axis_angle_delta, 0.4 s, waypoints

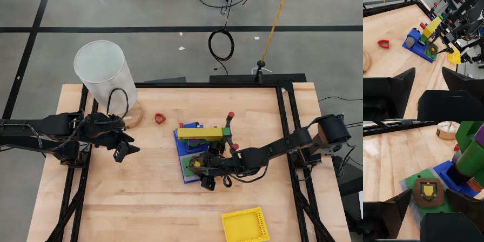R -29 -43 66, 21 66 -72, 96 -29 1, 71. L 4 193 213, 1 -74 -67, -75 -46 49, 53. Camera -271 15 1049, 40 1 -92, 1 -100 -1

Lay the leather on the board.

right position: 0.0 0.0 1.6; rotation: 0.82 0.55 -0.13 0.2; gripper: 7.9
left position: 2.8 -2.4 -1.7; rotation: 0.68 0.14 0.72 17.6; gripper: 5.7
